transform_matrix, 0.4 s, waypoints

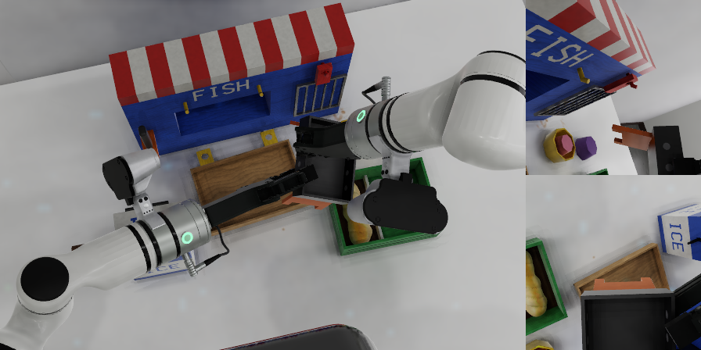R 397 -44 220, 29 37 -88, 19 88 43, 3. L 366 -25 209, 31 -91 -28, -29 -37 88, 42. Camera 99 70 1032, 32 -6 -95, -19 -98 0
right matrix: -0.937 0.194 0.291 0.397 0.296 0.882 0.367 -0.044 -0.186 0.430 -0.884 0.220; gripper: 0.003
left matrix: 0.908 -0.286 0.307 0.366 0.191 -0.368 -0.910 -0.025 0.374 0.885 -0.279 0.209; gripper: 0.042

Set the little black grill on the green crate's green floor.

right matrix: -0.964 0.002 0.267 0.370 0.167 0.785 0.596 -0.046 -0.209 0.619 -0.757 0.196; gripper: 0.000
left matrix: 0.907 -0.285 0.309 0.360 0.190 -0.377 -0.907 0.001 0.375 0.881 -0.288 0.216; gripper: 0.000
